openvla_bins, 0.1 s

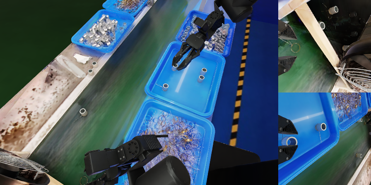R 177 -130 713, -59 75 30, -64 -66 40, 25. L -161 277 483, -73 56 41, -34 -80 48, 38. Camera 596, 0 -52 -85

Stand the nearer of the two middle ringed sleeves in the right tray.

128 130 130 128 128 128 34 128 128 128 128 128 128 94
